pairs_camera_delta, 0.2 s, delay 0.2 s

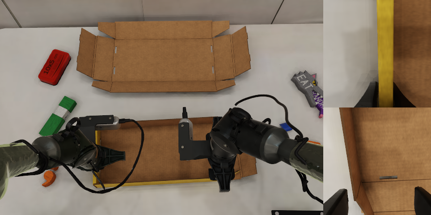R 130 128 781, 3 40 92, -2 -92 40, 56. L -167 139 854, -1 29 96, 100 -5 2, 8. Camera 857, -2 -40 -92

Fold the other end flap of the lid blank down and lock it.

R: position x=+36 y=-33 z=+2 rotation rx=+0.5 ry=-0.6 rz=-0.3 grip=+3 | L: position x=-7 y=-8 z=+1 rotation rx=+1.4 ry=+0.3 rz=+0.5 grip=-8
